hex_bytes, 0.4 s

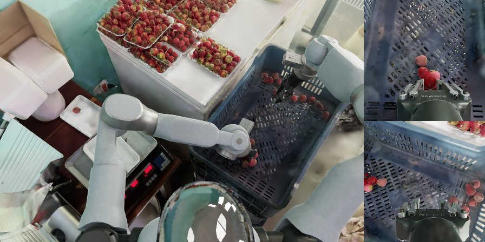R 360 1031 607, -21 98 4, 27 2 96, 44. L 247 1124 403, 37 91 18, 81 -22 -54, 30. Camera 1277, -2 90 44, 100 2 0

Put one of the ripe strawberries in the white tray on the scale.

80080080080080080090B81A8107A8800800800C22
